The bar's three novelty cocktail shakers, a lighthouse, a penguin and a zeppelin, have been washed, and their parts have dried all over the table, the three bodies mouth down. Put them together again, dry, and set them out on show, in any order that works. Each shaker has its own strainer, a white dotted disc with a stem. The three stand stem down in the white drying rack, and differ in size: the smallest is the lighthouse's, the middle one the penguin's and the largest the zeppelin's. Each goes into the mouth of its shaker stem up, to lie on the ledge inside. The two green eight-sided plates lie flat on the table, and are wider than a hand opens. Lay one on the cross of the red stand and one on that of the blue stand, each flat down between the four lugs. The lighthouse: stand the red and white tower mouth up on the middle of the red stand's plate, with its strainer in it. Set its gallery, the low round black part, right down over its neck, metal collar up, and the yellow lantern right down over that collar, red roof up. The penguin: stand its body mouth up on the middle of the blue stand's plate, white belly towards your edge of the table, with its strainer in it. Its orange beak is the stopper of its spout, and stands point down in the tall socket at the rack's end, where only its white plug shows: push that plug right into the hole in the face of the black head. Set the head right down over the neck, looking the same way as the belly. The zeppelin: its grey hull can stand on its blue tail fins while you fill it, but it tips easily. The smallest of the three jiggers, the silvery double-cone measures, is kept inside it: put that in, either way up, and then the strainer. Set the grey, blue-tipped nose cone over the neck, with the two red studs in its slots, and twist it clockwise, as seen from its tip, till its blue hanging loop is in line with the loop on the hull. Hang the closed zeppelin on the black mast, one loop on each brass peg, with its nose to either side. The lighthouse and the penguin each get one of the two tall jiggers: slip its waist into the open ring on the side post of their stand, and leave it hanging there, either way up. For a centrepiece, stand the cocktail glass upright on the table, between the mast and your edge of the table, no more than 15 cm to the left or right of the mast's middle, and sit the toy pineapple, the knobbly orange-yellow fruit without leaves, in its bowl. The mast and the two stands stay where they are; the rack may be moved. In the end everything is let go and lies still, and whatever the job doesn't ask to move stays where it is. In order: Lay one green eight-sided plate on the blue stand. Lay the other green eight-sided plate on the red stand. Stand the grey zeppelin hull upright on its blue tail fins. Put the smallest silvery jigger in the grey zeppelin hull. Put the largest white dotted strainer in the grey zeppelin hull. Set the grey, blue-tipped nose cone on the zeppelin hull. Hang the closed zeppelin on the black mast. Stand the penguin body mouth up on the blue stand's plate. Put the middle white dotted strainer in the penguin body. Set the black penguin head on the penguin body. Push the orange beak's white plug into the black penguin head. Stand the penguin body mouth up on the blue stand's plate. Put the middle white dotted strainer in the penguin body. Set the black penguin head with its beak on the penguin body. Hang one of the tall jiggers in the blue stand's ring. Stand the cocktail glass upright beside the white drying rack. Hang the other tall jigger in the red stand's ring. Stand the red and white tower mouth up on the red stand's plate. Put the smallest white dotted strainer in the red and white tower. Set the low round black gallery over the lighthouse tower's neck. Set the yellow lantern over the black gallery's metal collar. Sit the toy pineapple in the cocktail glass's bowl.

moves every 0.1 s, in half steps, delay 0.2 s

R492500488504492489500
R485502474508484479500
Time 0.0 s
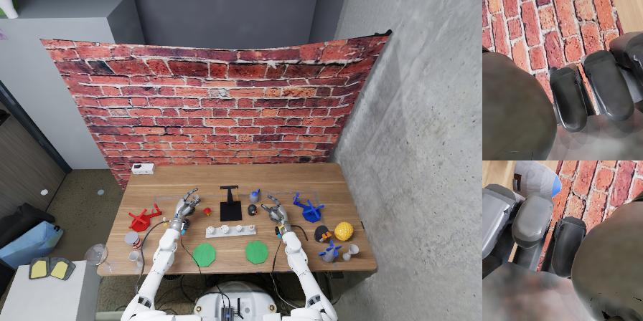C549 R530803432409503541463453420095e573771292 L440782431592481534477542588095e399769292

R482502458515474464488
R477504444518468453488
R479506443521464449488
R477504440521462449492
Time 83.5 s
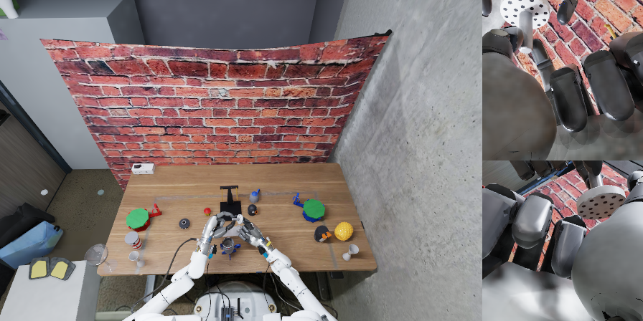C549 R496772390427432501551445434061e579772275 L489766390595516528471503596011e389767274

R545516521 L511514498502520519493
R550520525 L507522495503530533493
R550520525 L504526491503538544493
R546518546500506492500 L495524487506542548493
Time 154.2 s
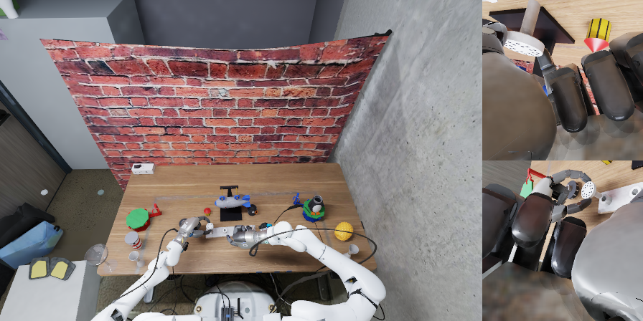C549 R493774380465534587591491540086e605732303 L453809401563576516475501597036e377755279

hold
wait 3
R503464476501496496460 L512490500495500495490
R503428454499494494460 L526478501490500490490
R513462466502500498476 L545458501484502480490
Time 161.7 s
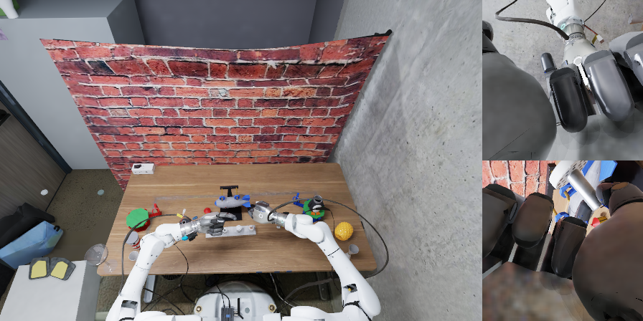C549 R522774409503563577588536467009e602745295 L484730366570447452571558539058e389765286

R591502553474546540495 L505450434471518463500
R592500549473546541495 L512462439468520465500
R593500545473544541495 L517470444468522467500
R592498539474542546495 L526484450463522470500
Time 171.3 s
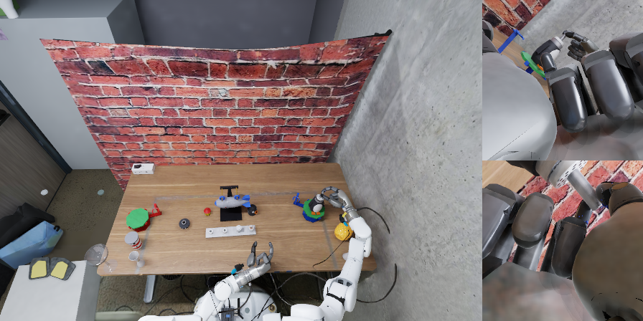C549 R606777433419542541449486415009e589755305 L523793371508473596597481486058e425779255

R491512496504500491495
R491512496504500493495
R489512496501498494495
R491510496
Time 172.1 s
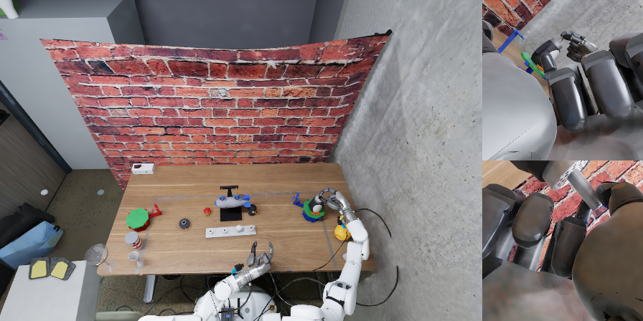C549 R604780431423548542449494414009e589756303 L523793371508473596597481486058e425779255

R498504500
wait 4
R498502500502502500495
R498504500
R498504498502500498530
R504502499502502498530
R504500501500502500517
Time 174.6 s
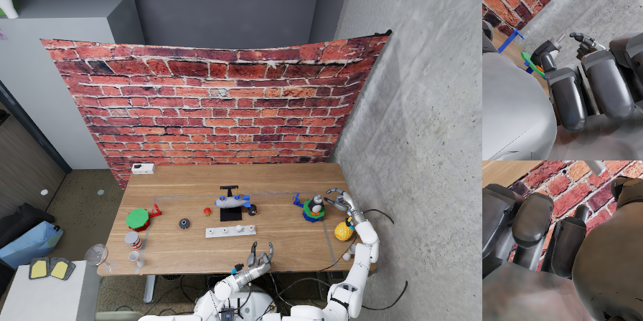C549 R610773426424551540451497413036e592754300 L523793371508473596597481486058e425779255

R417490508500474469506
R411490508502474470507
R408492510502476470505
R402502511500476471508
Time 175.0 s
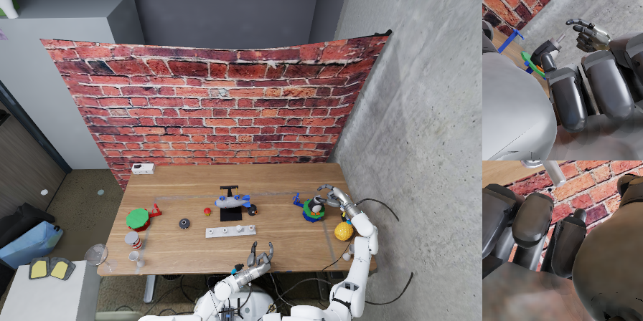C549 R595770427431567528467505406046e594752301 L523793371508473596597481486058e425779255

R397512514499478473507
R399534516496482479509
R398550518495486487507
R401564516492490490509
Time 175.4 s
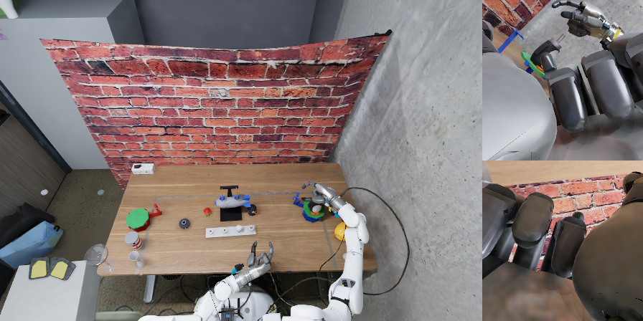C549 R576773429442579518483509402056e592753303 L523793371508473596597481486058e425779255

R403568515492492490506
R403568513492492488508
R403568513492492488507e476512518
R402566511492494488506
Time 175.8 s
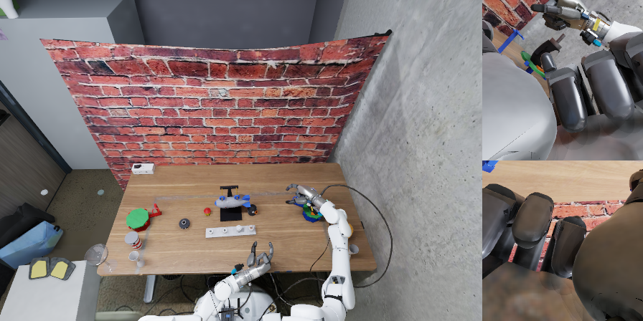C549 R558787432447585510488504401066e586756306 L523793371508473596597481486058e425779255

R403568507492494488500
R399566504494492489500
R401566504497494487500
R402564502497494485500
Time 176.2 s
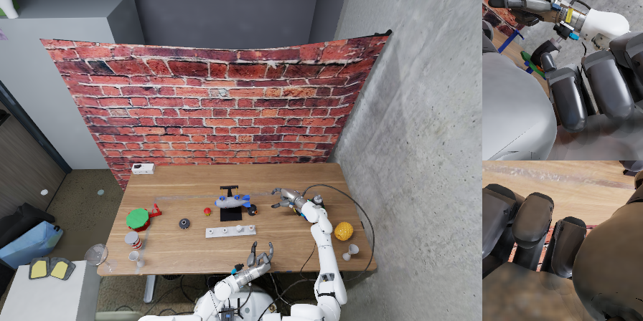C549 R539801434455589504492500400071e580759309 L523793371508473596597481486058e425779255

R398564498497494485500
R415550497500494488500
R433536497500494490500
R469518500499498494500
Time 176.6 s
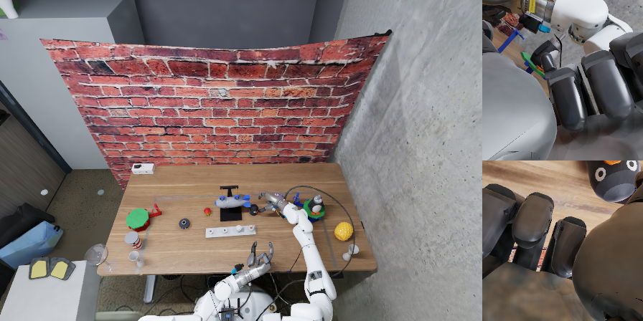C549 R521814435464593502495500400071e573762311 L523793371508473596597481486058e425779255

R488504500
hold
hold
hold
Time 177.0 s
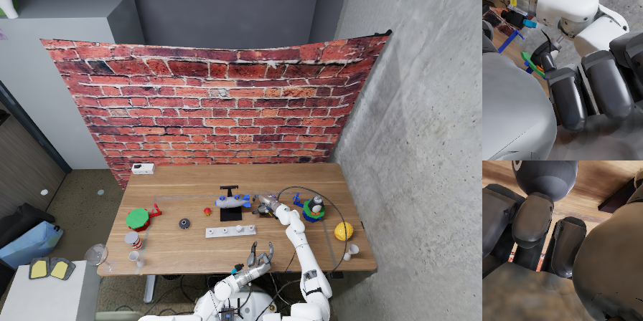C549 R517816434466594501496500400071e570763312 L523793371508473596597481486058e425779255

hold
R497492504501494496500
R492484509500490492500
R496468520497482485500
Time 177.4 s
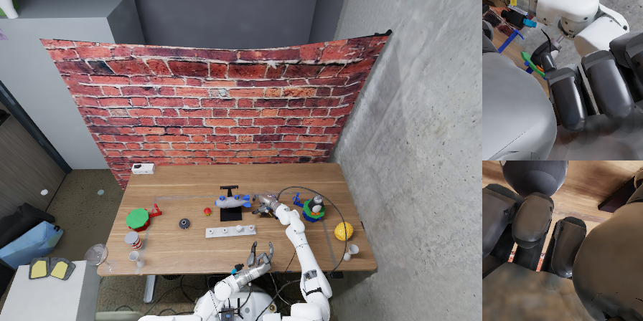C549 R517816434467594501497500400071e570762314 L523793371508473596597481486058e425779255

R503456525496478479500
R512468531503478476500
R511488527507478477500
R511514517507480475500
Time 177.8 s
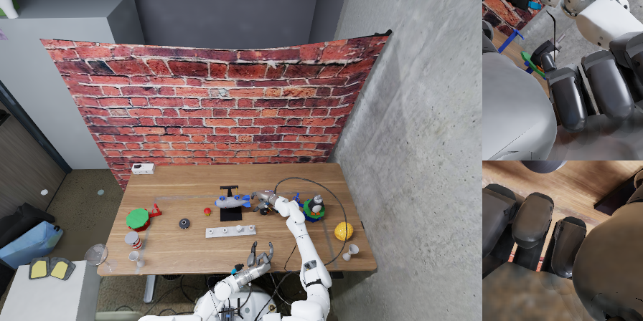C549 R518810438480598496511498401071e570756322 L523793371508473596597481486058e425779255

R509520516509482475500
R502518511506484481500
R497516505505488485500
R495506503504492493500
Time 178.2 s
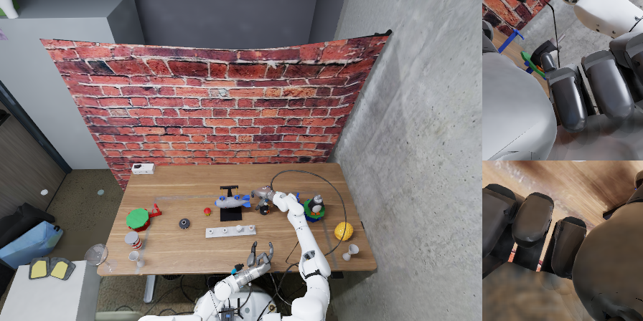C549 R520814441497600499523500403071e569750328 L523793371508473596597481486058e425779255

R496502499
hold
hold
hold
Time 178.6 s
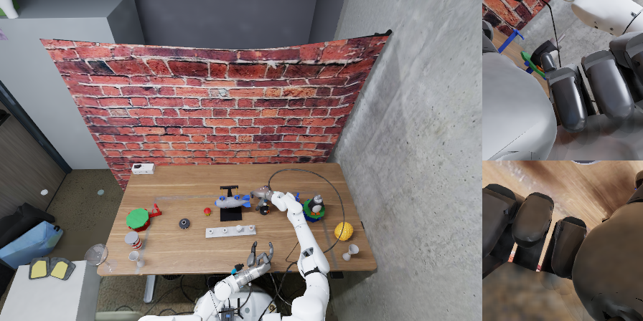C549 R519815441500600501526501403071e567748330 L523793371508473596597481486058e425779255

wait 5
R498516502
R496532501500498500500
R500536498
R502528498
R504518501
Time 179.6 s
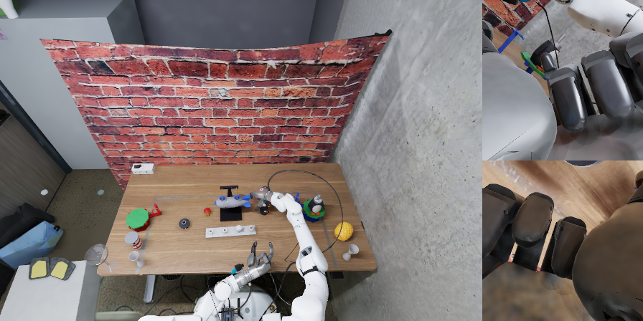C549 R518820441500600501528501404071e566748331 L523793371508473596597481486058e425779255

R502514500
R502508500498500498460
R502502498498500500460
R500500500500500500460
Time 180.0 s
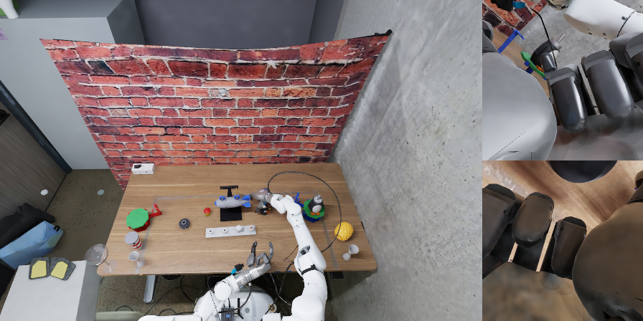C549 R519823441500600500527500404048e564747332 L523793371508473596597481486058e425779255

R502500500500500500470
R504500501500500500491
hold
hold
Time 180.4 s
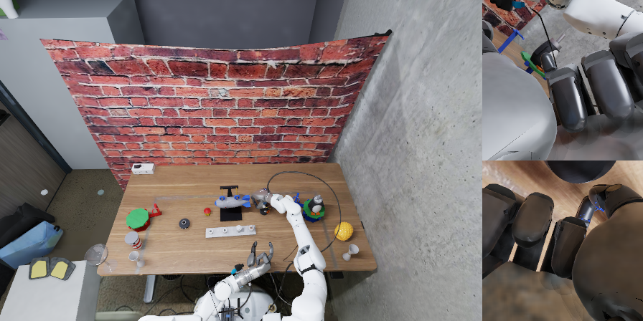C549 R518823441500600500528500404000e564747332 L523793371508473596597481486058e425779255

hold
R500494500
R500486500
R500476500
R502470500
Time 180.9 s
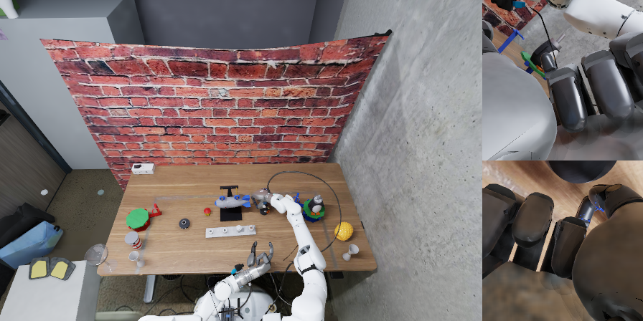C549 R518821441500600500528500404000e565747332 L523793371508473596597481486058e425779255

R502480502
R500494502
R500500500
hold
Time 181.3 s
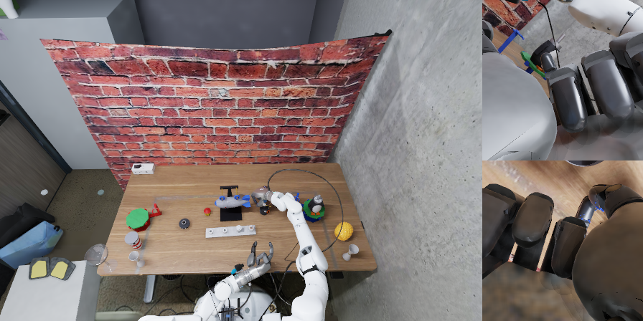C549 R518817441500600500528500404000e566747331 L523793371508473596597481486058e425779255

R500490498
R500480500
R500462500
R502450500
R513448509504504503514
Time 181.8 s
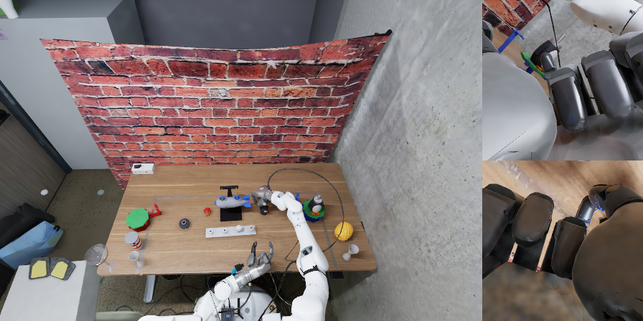C549 R518814441500600500528500404000e568747330 L523793371508473596597481486058e425779255

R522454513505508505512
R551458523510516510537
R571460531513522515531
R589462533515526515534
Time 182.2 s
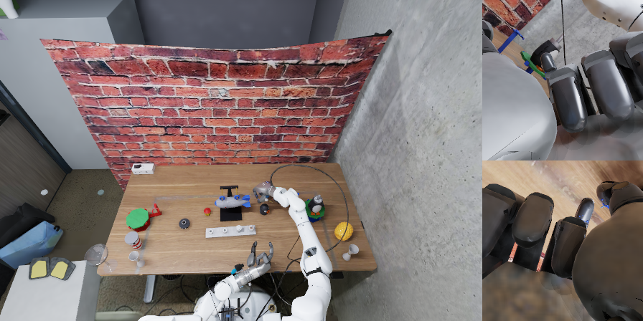C549 R523803444496600504523505403025e572748328 L523793371508473596597481486058e425779255

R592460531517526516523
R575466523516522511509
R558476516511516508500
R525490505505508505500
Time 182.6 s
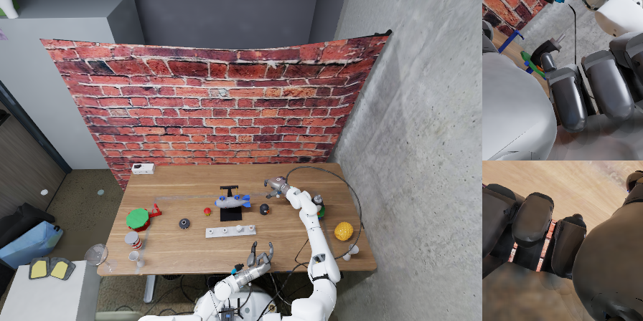C549 R540795451488598518504518402059e577750323 L523793371508473596597481486058e425779255

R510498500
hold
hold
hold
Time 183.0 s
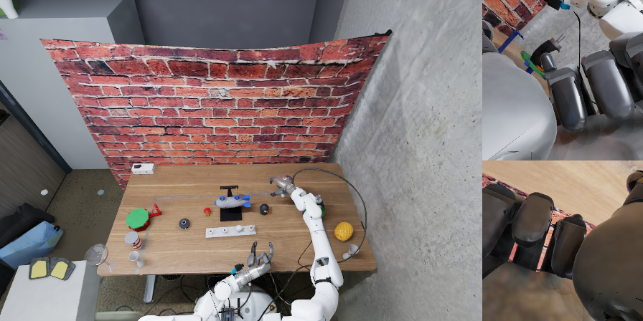C549 R543794451486597520500520402059e579751320 L523793371508473596597481486058e425779255

hold
R497514487495500503500
R493528474491502506500
R484552456483504513510
R479566443480504518510
R474580439480504520509
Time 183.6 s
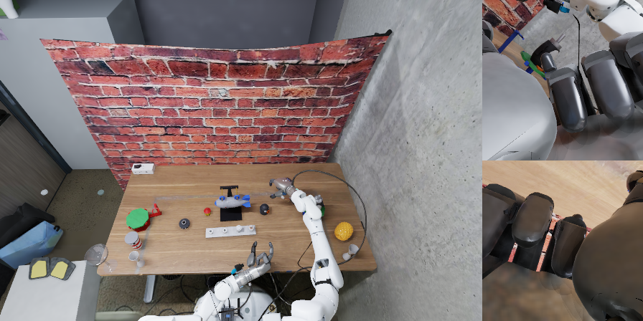C549 R542798447482597515498515401064e579753318 L523793371508473596597481486058e425779255

R475584444481504521505
R480570459487504516500
R487556473492504511500
R491528486496502507500
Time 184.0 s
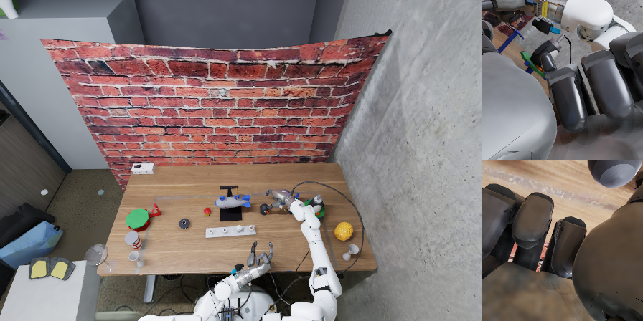C549 R537813437469595504494502400071e578758313 L523793371508473596597481486058e425779255

R495512493
hold
hold
hold
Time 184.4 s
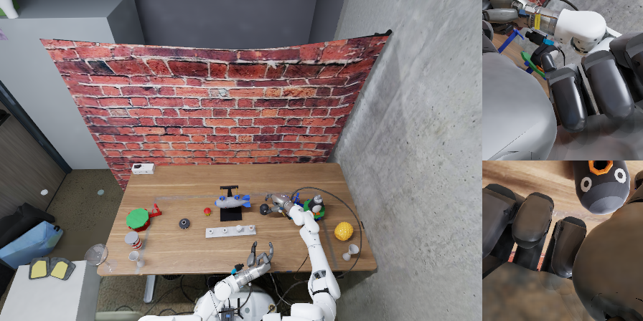C549 R536816435466594503493500400071e577760311 L523793371508473596597481486058e425779255

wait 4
R494514501500506500500
R487530502500512500500
R485536495498508500500
R485532493
R493522496
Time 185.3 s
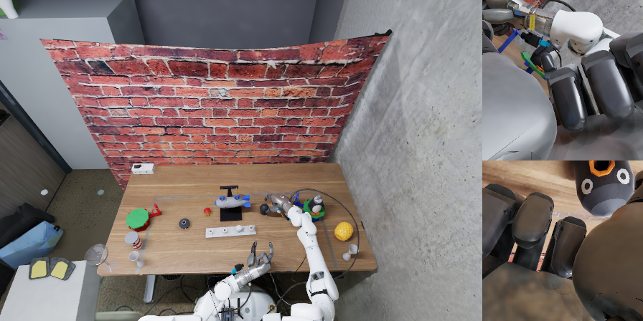C549 R535819436466594505488501401071e575761311 L523793371508473596597481486058e425779255

R495518497
R496510499500500498460
R498506500500500498460
R498504498500500498460
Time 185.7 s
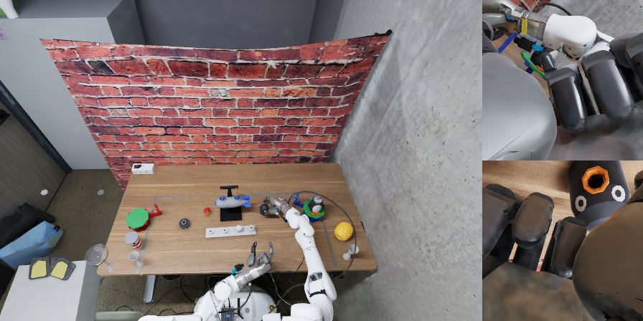C549 R533822436466594505487500401052e574762310 L523793371508473596597481486058e425779255

R500504498500500500460
R498504498500498500460
R500496498
R500490498
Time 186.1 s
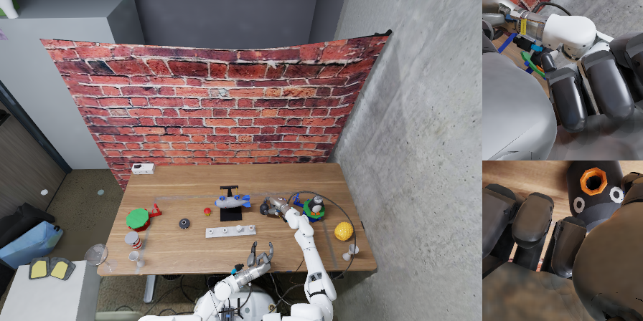C549 R533823436466594505487501401052e574763310 L523793371508473596597481486058e425779255

R500478498
R500472500
R502468502
R502468502
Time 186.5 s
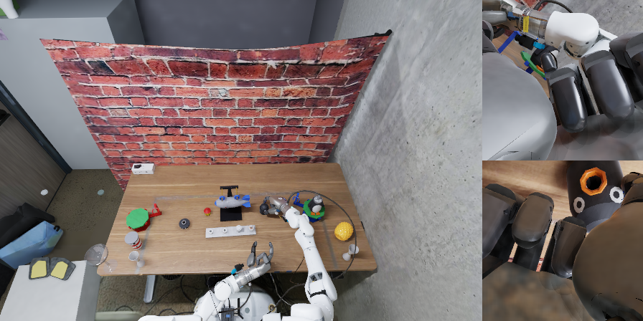C549 R533820435466594504488500401052e574762310 L523793371508473596597481486058e425779255

R504480501
R504492501
hold
hold
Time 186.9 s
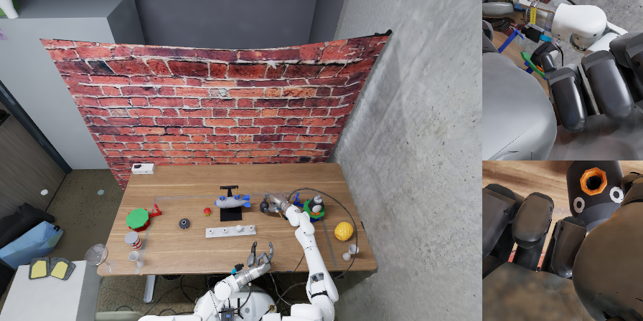C549 R533816435466594505488501401052e576762309 L523793371508473596597481486058e425779255

hold
R520482504500504498490
R537468508501508494490
R566442516504512493490
R582426519504516491490
R592416519504520489490
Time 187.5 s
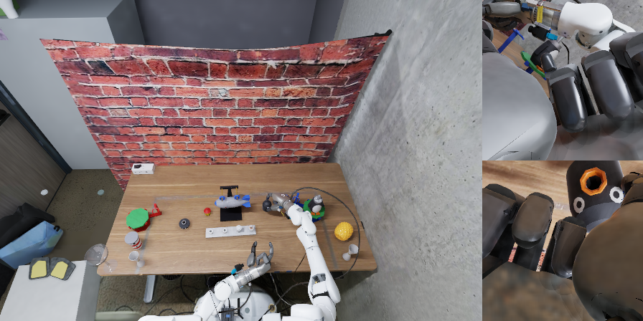C549 R539810436469595506484501401052e578761308 L523793371508473596597481486058e425779255

R589414514504520491490
R586416507504520493490
R589416506506522493490
R592418500505526497490
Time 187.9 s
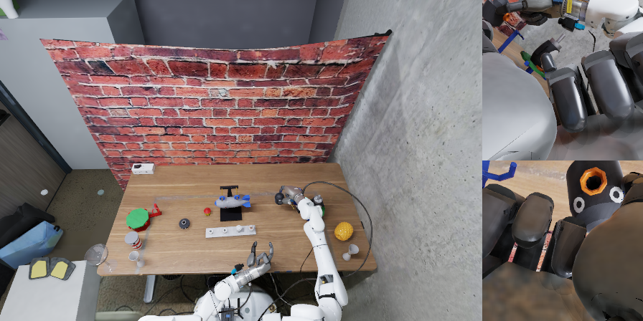C549 R558794439477597511469504405052e584758306 L523793371508473596597481486058e425779255

R595424495502528498490
R594424489502530500490
R591420484504530503490
R588418479505530503490e528482483
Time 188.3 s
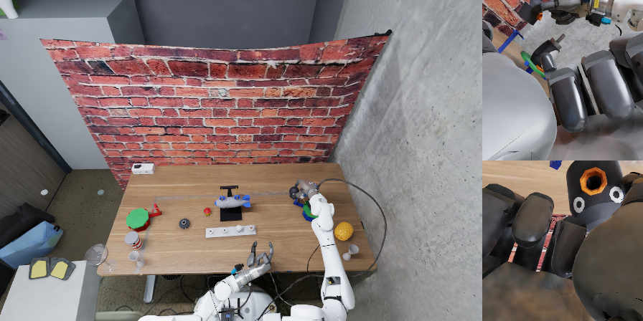C549 R576779438480597516451505413052e589756303 L523793371508473596597481486058e425779255

R589418475507530504490e528480483
R586448469503532507490
R585480464500534512490
R563510472498528512490
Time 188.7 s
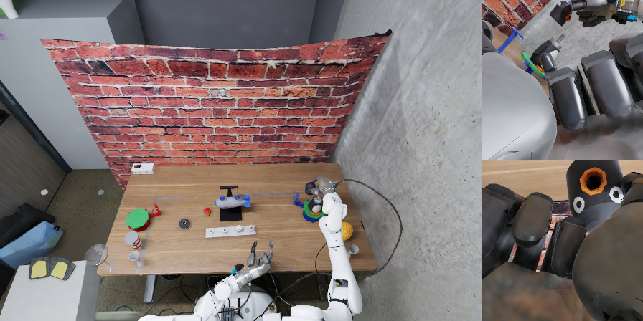C549 R594765433481595524433505426052e592754301 L523793371508473596597481486058e425779255

R541524480496520509490
R517520489497508505490
R507508495
hold
